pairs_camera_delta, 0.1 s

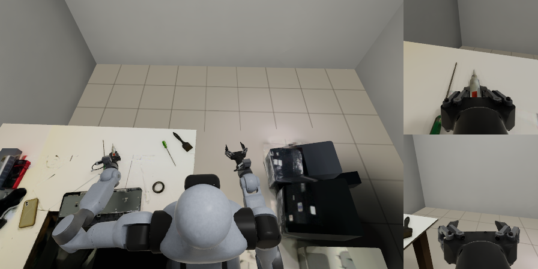R 193 56 1333, -17 -67 73, 98 -15 9, 90. L -580 116 1437, -28 -39 88, 94 -28 18, 23. Camera 1266, -1 -55 -83

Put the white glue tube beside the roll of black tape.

L: position x=+11 y=-8 z=-26 rotation rx=-0.3 ry=-0.1 rz=+0.0 grip=-23
